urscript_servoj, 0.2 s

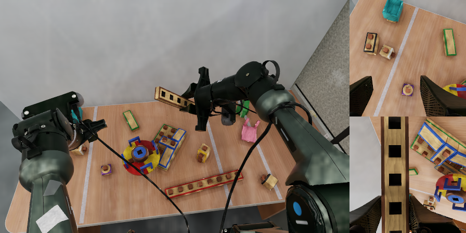R joints -2 82 -62 44 54 71, 338 -34 216, 43 55 -71, -89 17 -41, 31. L joints 21 67 -51 -1 49 1, 263 261 198, 47 18 -86, 37 -93 1, 58. Camera -31 33 657, 59 -6 -80, -10 -100 0
servoj([-0.0356, 1.4338, -1.0777, 0.7605, 0.9502, 1.2338]) # right
rq_move(175) # right
servoj([0.3676, 1.1698, -0.8854, -0.0259, 0.8561, 0.0141]) # left
rq_move(107) # left

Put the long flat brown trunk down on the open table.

servoj([-0.0328, 1.3842, -1.1450, 0.5598, 0.9790, 0.9995]) # right
rq_move(255) # right
servoj([0.3735, 1.1724, -0.8884, -0.0015, 0.8413, -0.0066]) # left
rq_move(102) # left
